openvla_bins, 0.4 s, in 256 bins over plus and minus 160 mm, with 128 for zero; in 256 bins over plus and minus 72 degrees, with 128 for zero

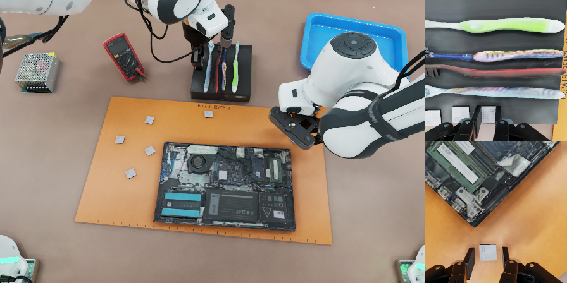R 234 -14 774, 0 43 90, -68 -67 32, 40. L -41 -240 842, 0 44 90, -8 90 -44, 22. Camera 709, 0 -43 -90

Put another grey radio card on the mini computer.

128 128 128 128 128 128 115 128 128 128 128 128 128 0
